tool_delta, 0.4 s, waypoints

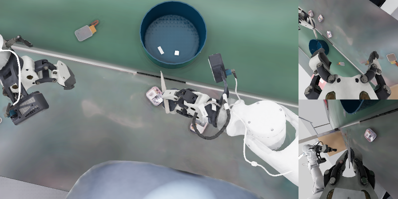R 41 869 186, -82 43 38, 32 89 -32, 7. L -217 803 171, 48 82 -30, -84 33 -44, 120. Camera 983, 0 98 20, 100 0 0

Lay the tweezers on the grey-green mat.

R449526490486504508499 L501500501500501499501
